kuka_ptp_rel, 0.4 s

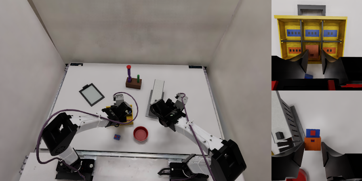R joints 38 75 50 -38 47 61, 288 -214 147, 71 -39 -59, -54 -83 -10, 41. L joints -47 96 53 -21 -31 -47, 286 93 53, 64 7 -76, 13 -99 1, 33. Camera -127 -36 968, 56 3 -83, 4 -100 -1

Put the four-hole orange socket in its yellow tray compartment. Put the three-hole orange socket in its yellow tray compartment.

R: GRIP(0.0)
L: PTP_REL {A1 -0.49, A2 0.22, A3 0.26, A4 -0.41, A5 -0.52, A6 -0.32}
L: GRIP(48.1)
